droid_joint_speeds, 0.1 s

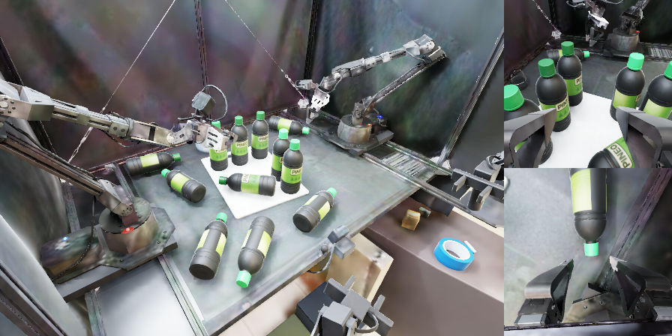R joints -50 -42 66 -5 46 15, 157 -357 95, 31 17 -94, 46 -89 -1, 56. L joints 5 -31 65 -25 -18 20, 56 128 214, 20 -92 -33, -98 -22 1, 66. Camera -570 479 604, 66 -47 -59, -58 -82 0

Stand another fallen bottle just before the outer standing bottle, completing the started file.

[0.01, 0.01, 0.00, 0.00, -0.01, 0.00, 0.16, 0.00, 0.00, 0.00, 0.00, 0.00, 0.00, 0.01]
